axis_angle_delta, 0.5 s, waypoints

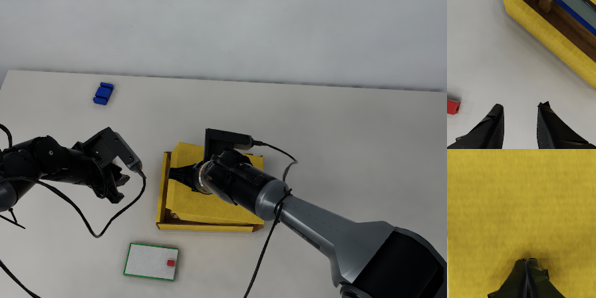R 308 36 106, 33 27 -90, 4 -96 -28, 0. L 303 200 111, 29 -30 -91, -73 -69 0, 22. Camera 14 -31 821, 45 3 -89, 6 -100 0

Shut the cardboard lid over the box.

right position: 0.1 1.0 -2.8; rotation: -0.50 0.87 0.00 2.8
left position: 0.0 0.0 0.0; gripper: 2.2
